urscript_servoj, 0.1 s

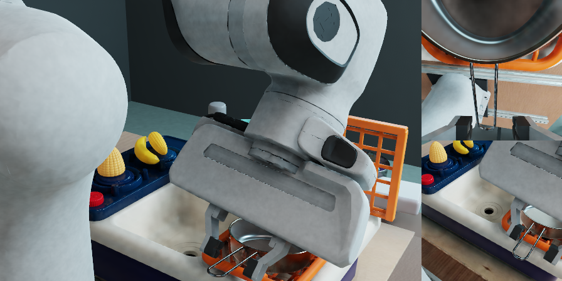R joints -14 -18 -16 -169 -18 112 27, 145 -117 157, -62 10 -78, 1 -99 -14, 36. Camera -198 -340 438, 75 55 -37, 59 -81 0
servoj([-0.2407, -0.3191, -0.2826, -2.9495, -0.3084, 1.9623, 0.4640])
rq_move(138)

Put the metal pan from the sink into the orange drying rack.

servoj([-0.2187, -0.5489, -0.2330, -2.9435, -0.3016, 1.8726, 0.4903])
rq_move(137)
